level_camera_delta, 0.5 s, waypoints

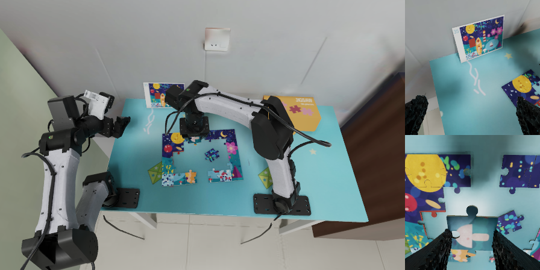R -24 741 416, 0 100 0, 100 0 8, 44. L -290 628 438, 36 57 74, 90 -1 -43, 94. Camera 826, 1 87 50, 100 -1 0

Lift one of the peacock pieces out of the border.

R495500455498582510488 L501501500500500500500
